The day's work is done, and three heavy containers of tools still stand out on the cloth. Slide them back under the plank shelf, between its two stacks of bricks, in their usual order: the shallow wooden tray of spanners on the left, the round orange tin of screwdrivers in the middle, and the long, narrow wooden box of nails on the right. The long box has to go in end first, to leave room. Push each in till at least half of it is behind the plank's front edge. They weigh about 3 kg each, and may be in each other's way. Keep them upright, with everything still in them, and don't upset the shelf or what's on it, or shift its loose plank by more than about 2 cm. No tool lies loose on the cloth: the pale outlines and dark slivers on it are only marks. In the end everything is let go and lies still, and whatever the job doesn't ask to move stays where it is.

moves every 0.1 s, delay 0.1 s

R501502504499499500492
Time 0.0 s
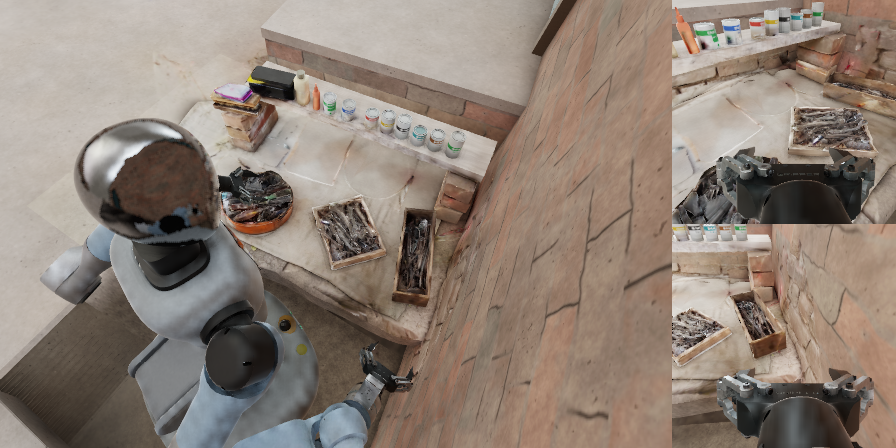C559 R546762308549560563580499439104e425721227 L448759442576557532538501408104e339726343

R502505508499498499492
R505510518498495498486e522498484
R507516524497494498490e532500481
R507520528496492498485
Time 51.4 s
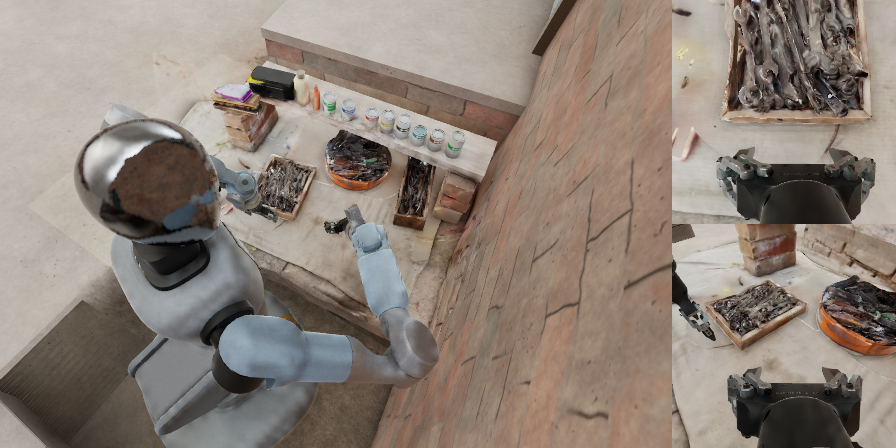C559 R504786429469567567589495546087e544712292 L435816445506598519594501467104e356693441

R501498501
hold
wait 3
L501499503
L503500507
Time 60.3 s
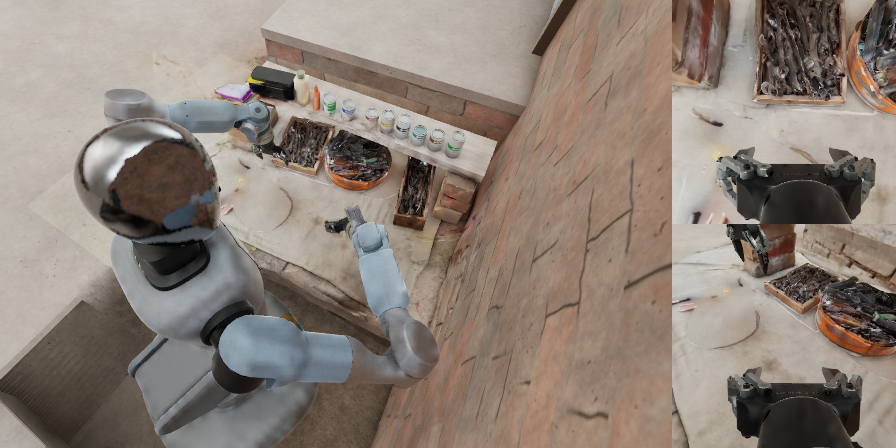C559 R505785430469567568589495546087e544712291 L447786491506598520595500469104e361684446

hold
hold
hold
hold
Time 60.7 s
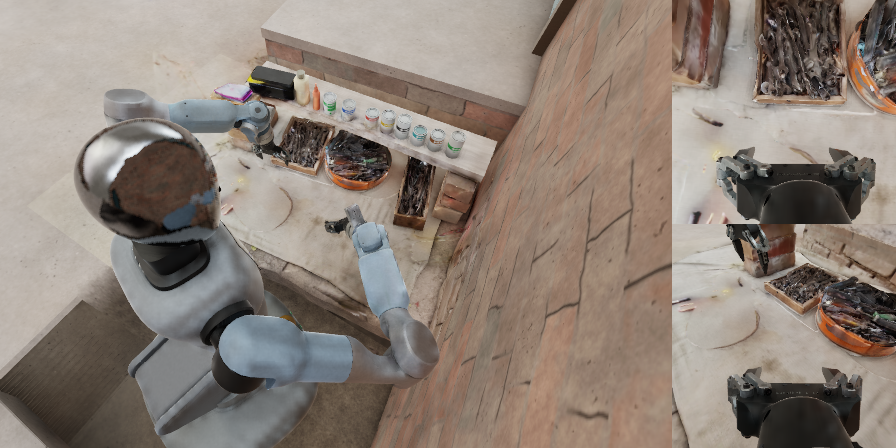C559 R505785430469567568589495546087e544712291 L447786491506598520595500469104e361684446

hold
hold
hold
hold
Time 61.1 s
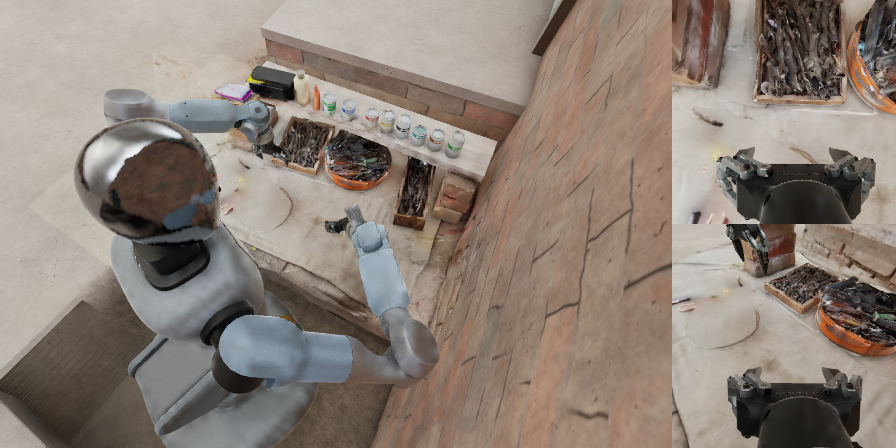C559 R505785430469567568589495546087e544712291 L447786491506598520595500469104e361684446

done
